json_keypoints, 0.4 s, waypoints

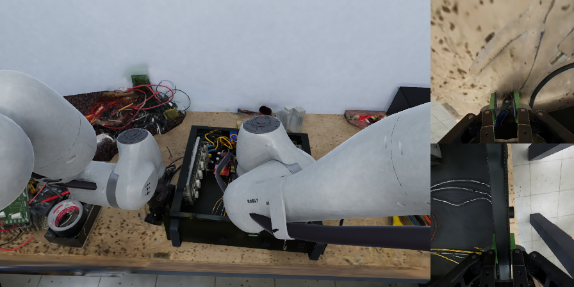R 351 -60 115, -9 -4 -100, -99 8 8, 18. L 425 191 17, -4 -9 -100, 94 -34 -1, 28. Camera -25 8 833, 68 5 -73, 5 -100 -2
{"right": {"points": [361.3, -55.4, 234.1, 370.1, -61.5, 113.0, 332.0, -58.5, 116.2]}, "left": {"points": [429.1, 201.9, 136.8, 447.3, 183.3, 17.2, 401.7, 199.6, 17.5]}}

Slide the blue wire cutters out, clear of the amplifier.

{"right": {"points": [370.1, -53.6, 262.0, 371.1, -55.9, 141.7, 351.2, -54.2, 143.1]}, "left": {"points": [433.6, 201.5, 134.7, 450.2, 182.4, 15.2, 407.6, 197.7, 15.4]}}
